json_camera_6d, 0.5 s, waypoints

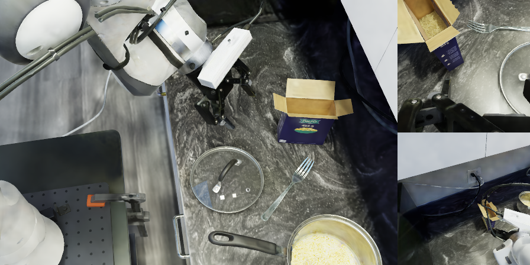R 99 -45 1002, 62 61 50, -55 79 -28, 88. Camera 943, 0 -53 -85
{"arm": {"position": [0.099, -0.045, 1.002], "rotation": [0.567, 0.098, -0.818, -0.545, 0.789, -0.283], "gripper": 0.088}}

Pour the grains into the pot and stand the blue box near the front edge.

{"arm": {"position": [0.160, -0.037, 1.039], "rotation": [0.601, -0.389, -0.699, -0.073, 0.844, -0.532], "gripper": 0.088}}
